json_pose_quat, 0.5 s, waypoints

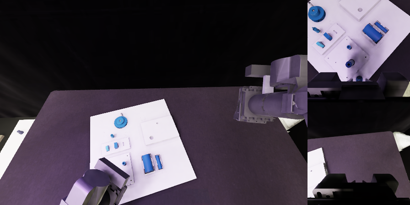R 362 -315 169, 56 -11 -82, -18 -98 1, 21. L 170 134 34, 37 -25 -89, -57 -82 -1, 38. Camera 166 -20 565, 58 -2 -81, -7 -100 -3
{"right": {"position": [0.362, -0.315, 0.169], "rotation": [0.030, 0.950, -0.086, 0.299], "gripper": 0.021}, "left": {"position": [0.170, 0.134, 0.034], "rotation": [0.063, 0.928, -0.292, 0.221], "gripper": 0.038}}

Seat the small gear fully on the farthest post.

{"right": {"position": [0.362, -0.314, 0.169], "rotation": [0.029, 0.950, -0.083, 0.300]}, "left": {"position": [0.171, 0.136, 0.032], "rotation": [0.063, 0.931, -0.288, 0.214]}}
